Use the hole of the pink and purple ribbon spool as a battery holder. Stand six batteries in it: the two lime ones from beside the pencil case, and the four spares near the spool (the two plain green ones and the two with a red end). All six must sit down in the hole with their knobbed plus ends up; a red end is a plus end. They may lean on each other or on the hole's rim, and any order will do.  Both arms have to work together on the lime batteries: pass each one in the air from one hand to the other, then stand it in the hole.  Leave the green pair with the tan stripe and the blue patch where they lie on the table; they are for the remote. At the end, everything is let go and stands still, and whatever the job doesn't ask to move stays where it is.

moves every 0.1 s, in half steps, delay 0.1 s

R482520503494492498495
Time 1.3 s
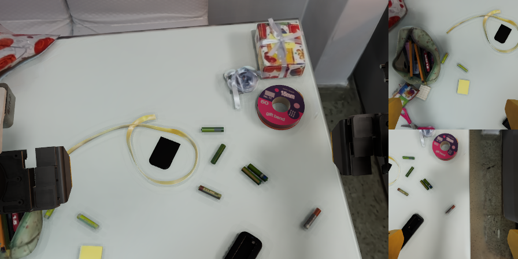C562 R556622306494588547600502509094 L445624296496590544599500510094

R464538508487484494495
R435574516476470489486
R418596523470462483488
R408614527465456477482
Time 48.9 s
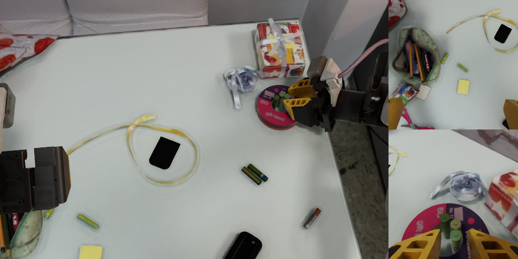C562 R544685360414535538541503591024 L445625296496590543600500510090

R550456480484510497500 L483622535452516515485
R535468460457518496500 L478646539442520520477
R523468453440526490500 L474652536439524523483
R514470446427534484500 L473650536438528525476
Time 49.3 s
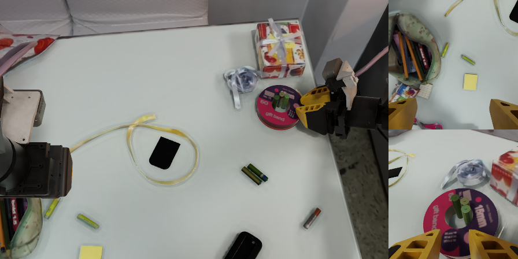C562 R549684354415539534545522587024 L444643302494598520600506501062

R510482434415540483500 L471650533438532525483
R510498426406546480500 L471648533440536526476
R514508421403550477500 L470644537440538526484
R514510419404554473500 L473622536453534523484
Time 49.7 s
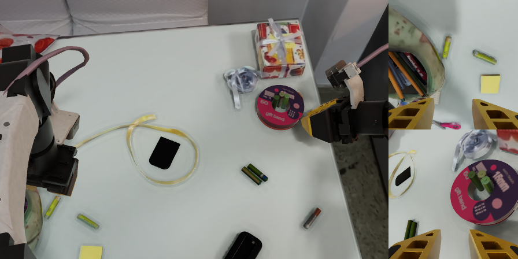C562 R550681344423557528560552561024 L441670308486598486598511482030

R514508419407556470500 L473602536465530521491
R515508417410560465500 L478570525481522515495
R518508413412562461500 L483550520493514510500
R519506410413566455500 L490526514500510508500
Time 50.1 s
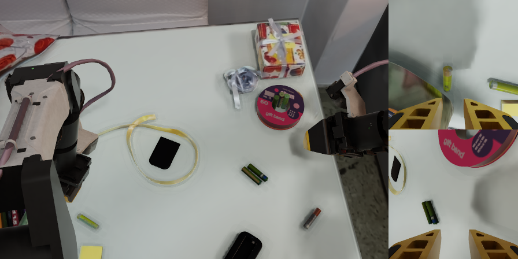C562 R550683332435575513576563515024 L438688311477592469594512467018

R521506410417568450500 L494512505498506506500
R523506409423570443500 L499510498494506505500
R524506407427570436500 L499510496494504505500
R527512412438566435500 L499510498494504505500
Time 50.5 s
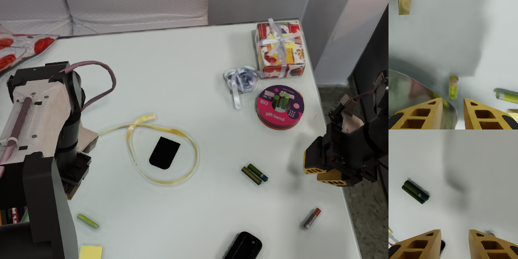C562 R550684318453588493584543466024 L437689313475593471593514466018

R529518419446562436500 L499510498494504505500
R529528444465546450500 L499510498495504503500
R527536464479528465500 L499506498
R522524482490514476500
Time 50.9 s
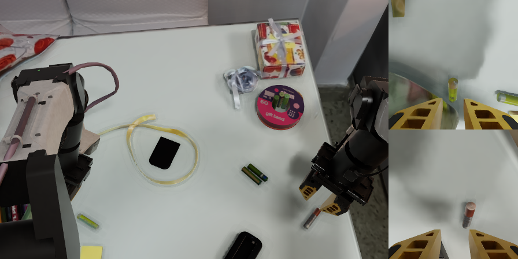C562 R551688308470593479578511438024 L437690313473592470592515464018

R517510486495506482500
R514504488496502486500
R512504487495500488500
R512502489495500488500
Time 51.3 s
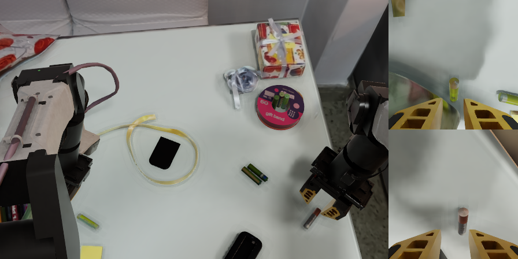C562 R552690307472594478575507434024 L437690313473591470592515463018

R512502489497500489500
R511502491497500491500
R508500494498500493500
R504498499
